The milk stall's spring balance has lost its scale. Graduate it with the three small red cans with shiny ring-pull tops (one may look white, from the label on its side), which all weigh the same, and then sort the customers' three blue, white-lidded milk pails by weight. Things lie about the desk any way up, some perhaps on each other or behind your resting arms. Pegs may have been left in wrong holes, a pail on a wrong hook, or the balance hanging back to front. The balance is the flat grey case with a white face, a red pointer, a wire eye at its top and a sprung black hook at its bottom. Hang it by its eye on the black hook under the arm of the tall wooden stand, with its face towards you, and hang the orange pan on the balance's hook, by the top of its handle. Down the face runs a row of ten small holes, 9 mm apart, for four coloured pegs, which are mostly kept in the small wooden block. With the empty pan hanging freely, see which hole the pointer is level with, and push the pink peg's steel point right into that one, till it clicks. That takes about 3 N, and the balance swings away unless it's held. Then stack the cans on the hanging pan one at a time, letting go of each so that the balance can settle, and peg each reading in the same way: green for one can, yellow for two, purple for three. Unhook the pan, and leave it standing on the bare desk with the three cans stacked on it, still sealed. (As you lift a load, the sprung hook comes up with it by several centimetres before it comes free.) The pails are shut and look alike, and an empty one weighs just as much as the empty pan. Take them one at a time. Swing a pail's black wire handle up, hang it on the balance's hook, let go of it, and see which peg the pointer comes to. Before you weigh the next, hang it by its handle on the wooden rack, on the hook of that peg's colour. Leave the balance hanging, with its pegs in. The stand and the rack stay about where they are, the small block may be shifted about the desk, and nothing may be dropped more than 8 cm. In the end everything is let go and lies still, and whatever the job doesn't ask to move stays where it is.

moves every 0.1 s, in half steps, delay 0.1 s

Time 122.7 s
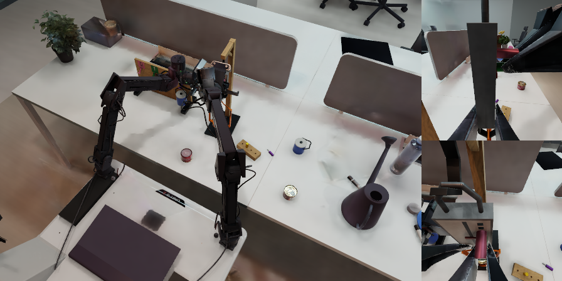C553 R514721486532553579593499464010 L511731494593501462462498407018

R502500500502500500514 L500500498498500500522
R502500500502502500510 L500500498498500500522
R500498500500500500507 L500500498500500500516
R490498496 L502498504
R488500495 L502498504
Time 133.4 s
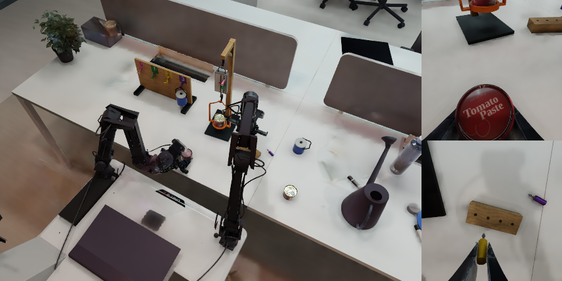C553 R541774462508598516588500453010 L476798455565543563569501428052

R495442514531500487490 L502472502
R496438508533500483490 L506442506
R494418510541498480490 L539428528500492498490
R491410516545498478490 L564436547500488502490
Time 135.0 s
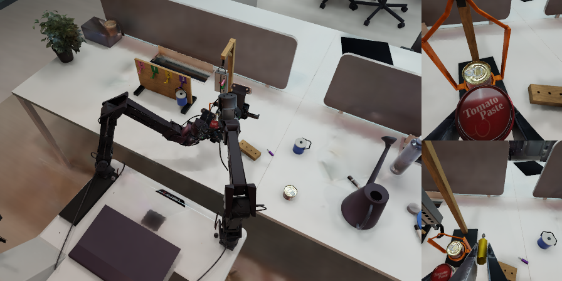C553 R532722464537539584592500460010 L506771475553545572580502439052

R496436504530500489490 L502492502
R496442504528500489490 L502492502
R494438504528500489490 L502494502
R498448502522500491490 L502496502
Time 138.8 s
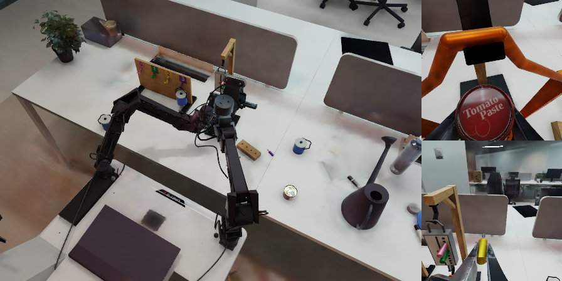C553 R529700465538502592592499462010 L513774495552544573581502441052

L502514494
L502518494
L502522494
L500524494
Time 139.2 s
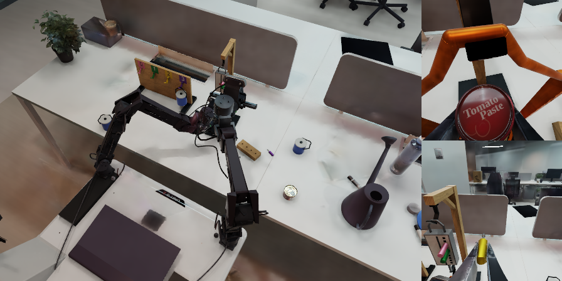C553 R529700465538502592592499462010 L514775495552544573581501441052

L500518494
L500512494
L500510494
L500510494
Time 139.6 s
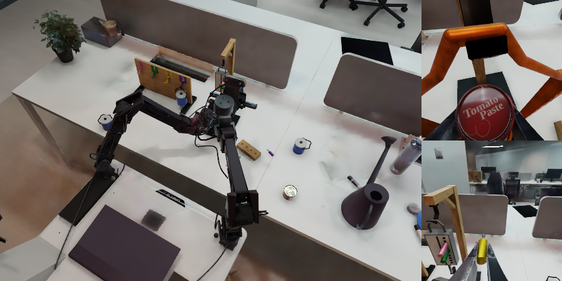C553 R529700465538502592592499462010 L514777495553543573581501441052

L500508496
L500504498
hold
hold
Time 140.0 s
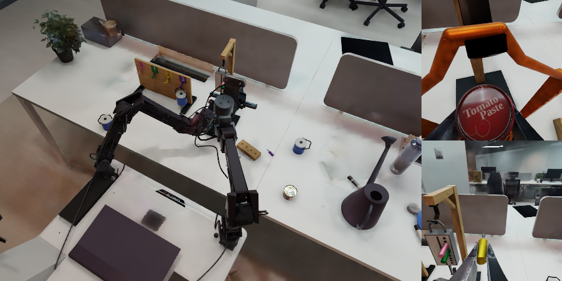C553 R529700465538502592592499462010 L514777495553544572580501440052

hold
L500502500498500500516
L500502500498500500516
L500502500500500500512
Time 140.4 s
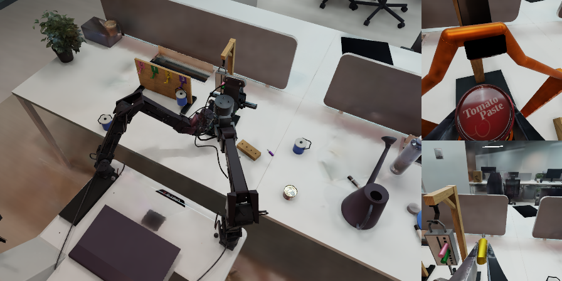C553 R529700465538502592592499462010 L514778494554545572580501440064

hold
hold
hold
hold
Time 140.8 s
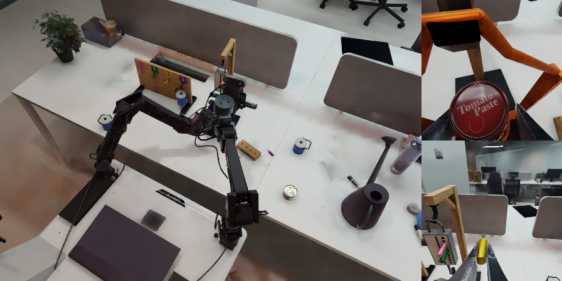C553 R529700465538502592593499462010 L514778494553545572580501440066

hold
hold
hold
hold
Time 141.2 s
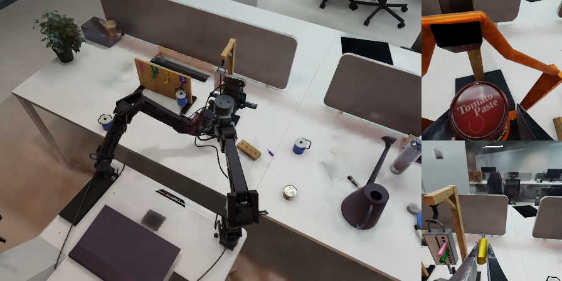C553 R529700465538502592593499462010 L514778495553544572580501440066

L481494475
L464488452
L474482459
L469468471500510492500
L451464472500518492500
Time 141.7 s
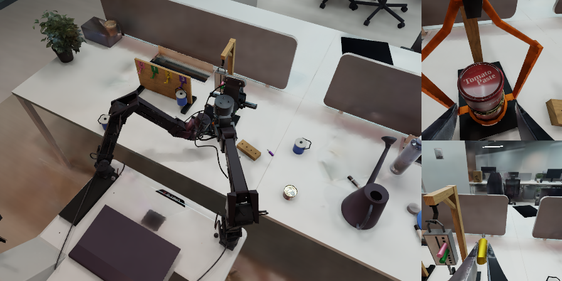C553 R529700465538502592593499462010 L507777487555545571579502438066

L461460476502520490500
L477452487503528486500
L480450493503538486500
L482442501505542484500
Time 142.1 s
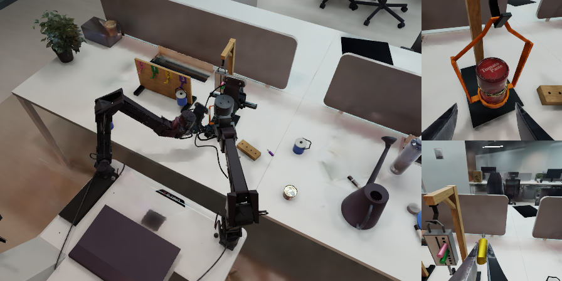C553 R529700465538502593593499462010 L500771484566542563570497429066

L490440502507544484500
R482522505 L496444500507546484500
R463544512 L498444500505548484500
R453556516 L502450500505542486500
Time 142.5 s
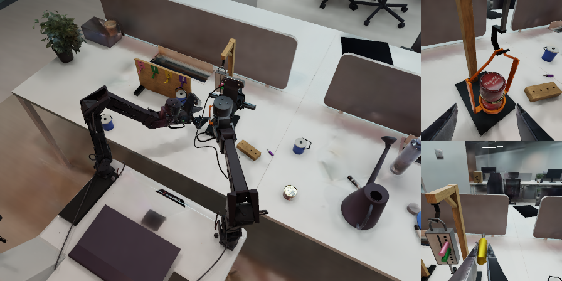C553 R526704466537502593593499463010 L497760487585532542547492412066

R455558518 L504456498505536488500
R457554516 L506456498505534488500
R457552516 L506454500505534488500
R455552516 L506458500505534488500
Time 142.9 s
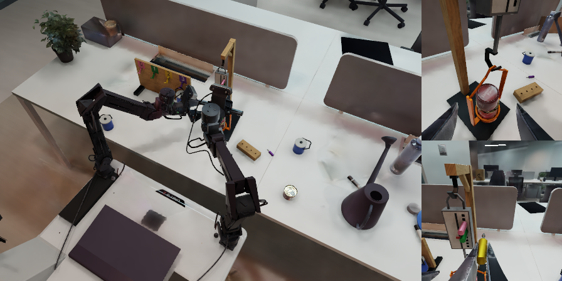C553 R517714469537502593593498464010 L497754489593526527531491405066

R455554516 L506462500504534490500
R475544533 L506460502505538488500
R492532550 L506454504505542486500
R503512534 L506450506505546486500
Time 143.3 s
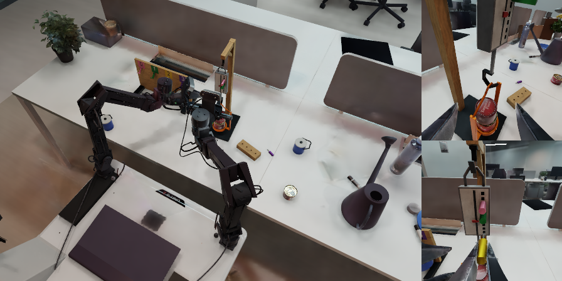C553 R510725475538502593593498462010 L498745493598516506508491401066

R499498512 L506450504503548486500
R500492502 L504450504503548486500
R498496502 L504452504503548486500
L514454499505544488500
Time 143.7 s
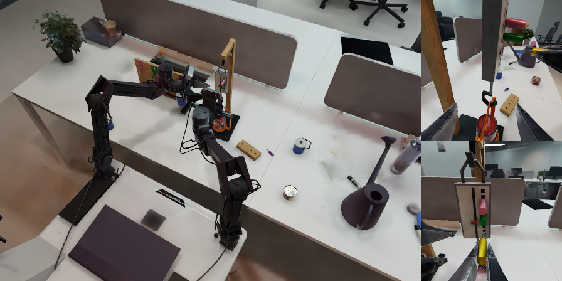C553 R510725477538502592592498462010 L500736497598506479480494402066

L522460493502540490500
L519474489500528494500
L517490483498516498500
L521494481498508500500
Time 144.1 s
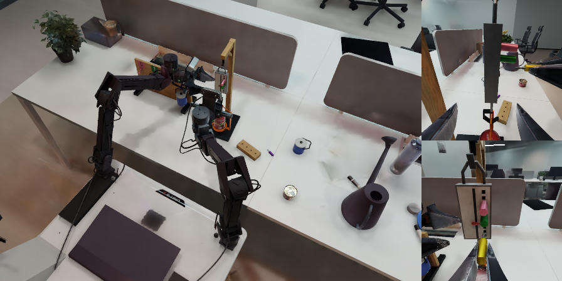C553 R510725477538502592592498462010 L504731497594502465465497406066

L523494483
L519496489
L514498491
L514498491
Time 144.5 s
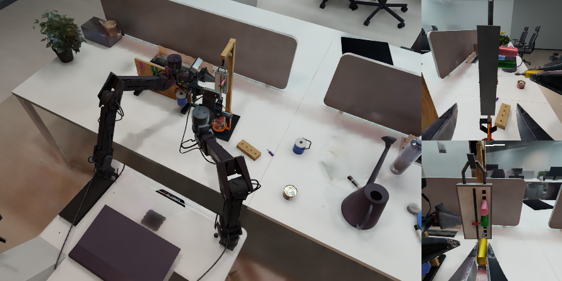C553 R510725477538502592592498462010 L507730495593501463463497407066

L514498491
L514498491
L510498492
L504498494
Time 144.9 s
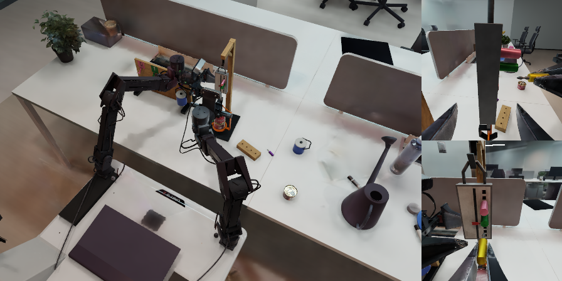C553 R510725477538502592593498462010 L510731494593501463463497407066

L500498496
hold
L500498496
L500498496
L500498496
hold
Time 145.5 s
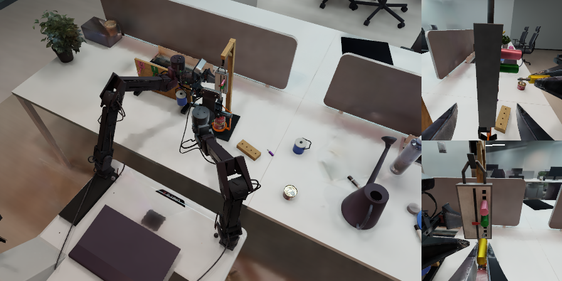C553 R510725477538502592593498462010 L511731494593502463463497407066

hold
R504500506 L500498498500502500460
R506502510 L500498500500502500460
R507504512 L500500500500500500460
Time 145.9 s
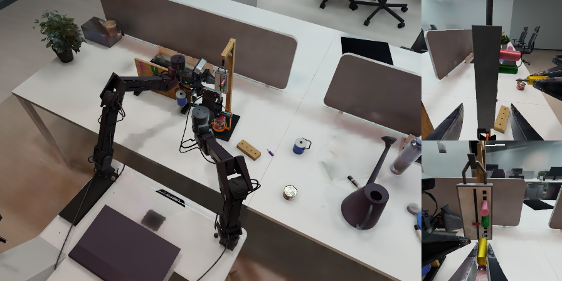C553 R510725478538502592592498462010 L511730493592502462462497408033

R505502514 L498502500500500500468
R505498516 L500502500500500500481
R503498512 L500502500500500500483
R502500506 L500502500500500500483
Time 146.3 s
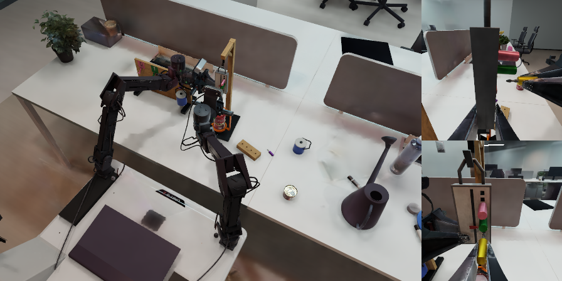C553 R512725480539502592592498461010 L511730493592502462462497408018

L500502500500500500483
hold
hold
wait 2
R500504506
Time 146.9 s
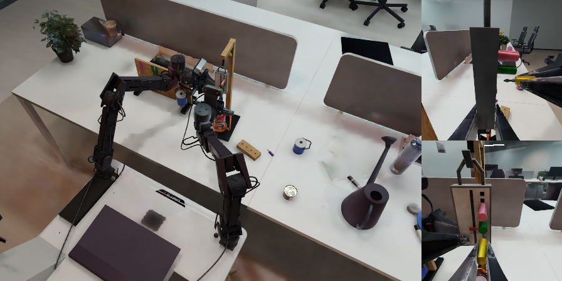C553 R512725480538502592592498462010 L511730493592501462462497408018

R502504510
R503504512
R503500512
R505498512
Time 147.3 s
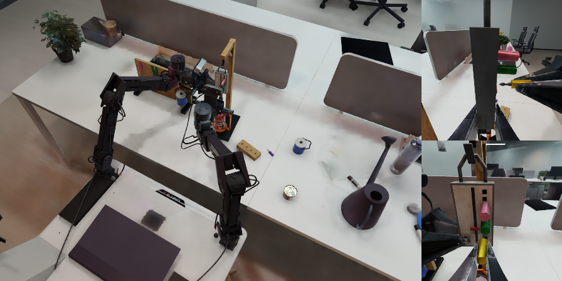C553 R512726482538502592593498462010 L511730493592501462462497408018

R506498510
R504498510
R503498512
R502498508
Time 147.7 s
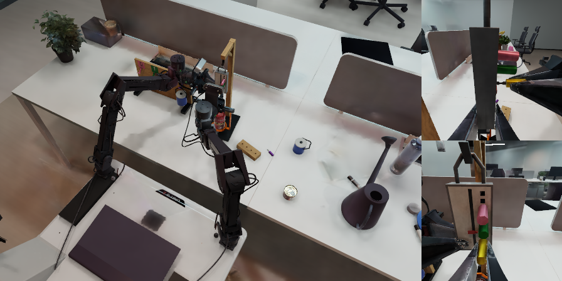C553 R513726484538502592592498462010 L510730494593501463463498407018

R502498504 L500500494
L500500492
L498500494
L500502494
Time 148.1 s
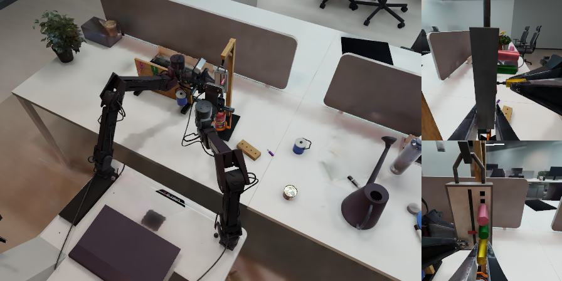C553 R513726485538502592592498462010 L510730494593501463463498407018

L500502494
L498500494
L498502494
L498502494
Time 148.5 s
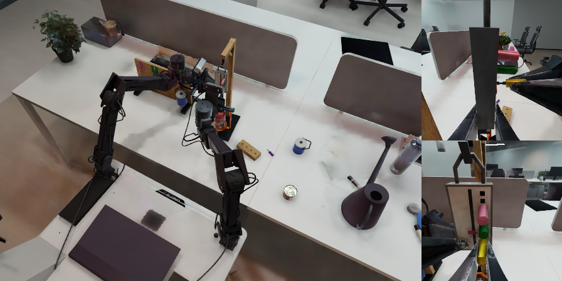C553 R513726485538502592592498462010 L511730494593501463463498407018

L498502494
L498502494
L498500494
L498502494
R502500510 L498502494
R505500516 L498500494
R507500518 L500502494
R507500520 L499502488
R505502516 L497504484500508500490
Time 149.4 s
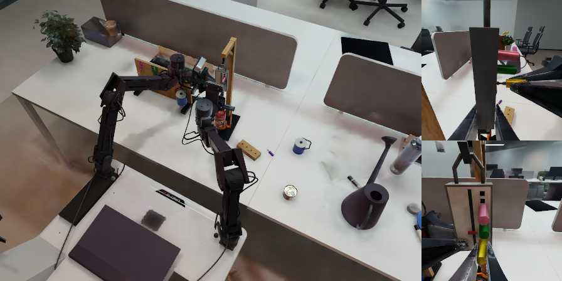C553 R513726486539502592592498461010 L511729496594501466466498406018

R505504516 L495506480500510500490
R507504520 L493506478498512502490
R507504518 L493506476498514502490
R505506512 L493508470498518502490
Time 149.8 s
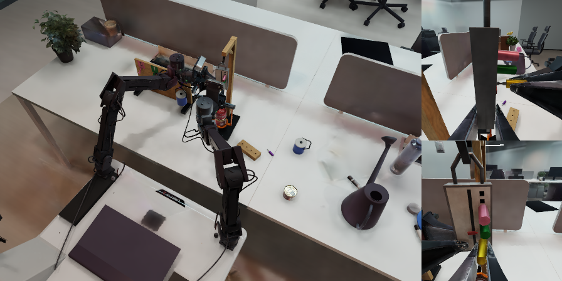C553 R514725489539501592592499461010 L511729498595501470470499405018

R506508508 L493508466498518502490
R506506508 L493508466498520502490
R506506508 L493508466498520502490
R506508508 L494508464498520502490
R506508506 L494510464498520502490
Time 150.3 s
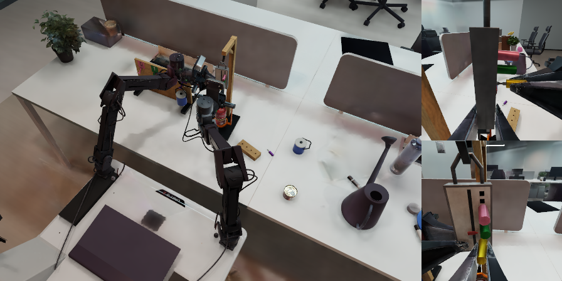C553 R514725489538501592592499462010 L511729499596501471471499404018

R508506506 L494510464498520502490
R506508506 L494510464498520502490
R506508506 L494508464498520502490
R508508506 L494508464498520502490
R506506506 L494510464498520502490
R506508506 L494510464498520502490
R506508506 L494510464498520502490
R512508507498490498490 L492506452498526502490
R516508505498480498490 L491504440498532500490
R516510505496484498490 L489504429500536500490
R516510507 L487504423500540500490
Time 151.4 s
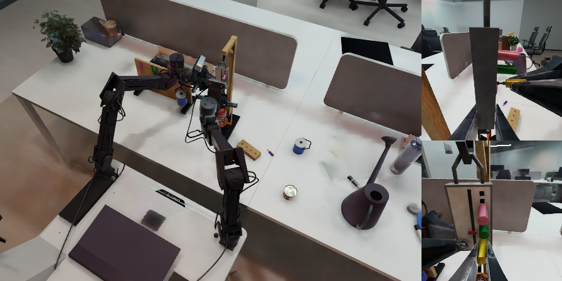C553 R514725489530501595595498470010 L511729499596501471471499404018

R514510505 L487504423500540500490
R514510505 L487504423500540500490
R512510505 L489506431500536500490
R510510504 L489506437500532500490
R510510504 L490508444498530502490
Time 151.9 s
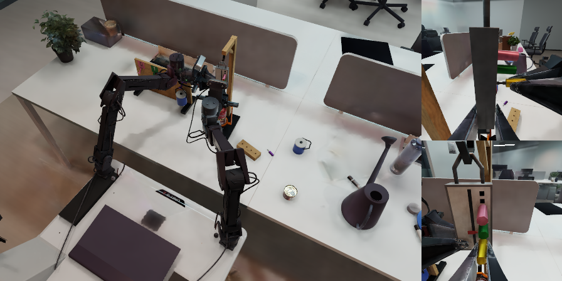C553 R514725489529501596596498471010 L511729499596501471471499404018

R508510502 L492508450498528502490
R506510502498500500490 L492510454498524502490
R506510502 L492510460498522502490
R504508502 L494510464498520502490
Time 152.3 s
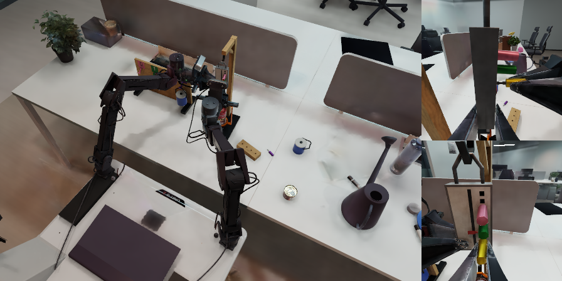C553 R514725489529501596596498471010 L511729499596501471471499404018

R506508502 L494510462498520502490
R506508502 L494510462498522502490
R506508502 L494510462498520502490
R506508502 L494510462498520502490
R506508502 L494510462498522502490
R506508502 L494510462498522504490
R506508502 L494510462498522504490
R506508502 L494510462498520502490
R504508502 L494510462498520502490
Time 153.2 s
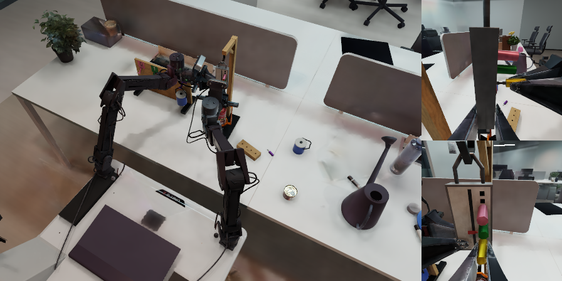C553 R514725489529501596596498471010 L511729499596501471471499404018

R506508502 L494510462498520502490
R506508502 L494510462498520502490
R506508502 L494510462498520502490
R506508502 L494510462498520502490
R510510504 L491506442498530502490
R516512505498504500490 L487504421498540500490
R518512505 L486502411500546500490
